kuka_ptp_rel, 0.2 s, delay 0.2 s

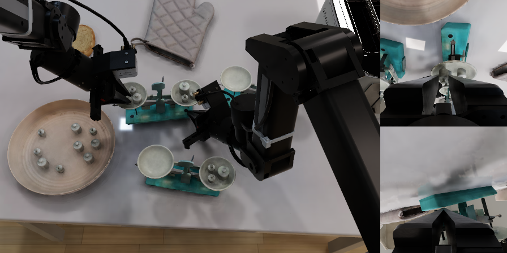R joints 21 160 55 78 -21 1, 398 -18 30, 62 64 -45, -61 76 22, 0. L joints -6 130 77 -29 38 80, 393 118 116, 1 -58 -81, 100 6 -3, 14. Camera 3 4 711, 47 -3 -88, -4 -100 1

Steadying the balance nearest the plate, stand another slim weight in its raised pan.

L: PTP_REL {A1 0.01, A2 -0.01, A3 -0.07, A4 0.06, A5 0.00, A6 0.01}
L: GRIP(8.1)
